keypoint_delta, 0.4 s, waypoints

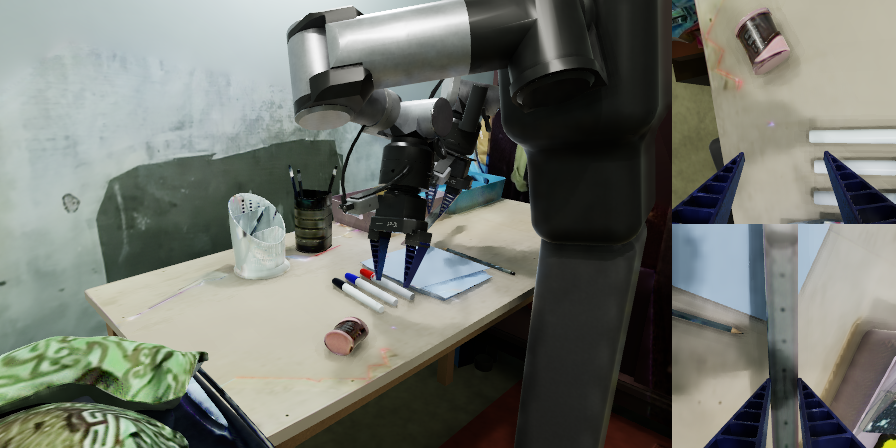R 236 353 1144, -22 97 5, -85 -22 48, 25. L 92 360 780, -19 92 -34, -53 20 82, 74. Camera 435, 0 32 95, 100 1 0

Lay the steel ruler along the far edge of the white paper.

R415515495456490516507499501 L462503457461479465510496493
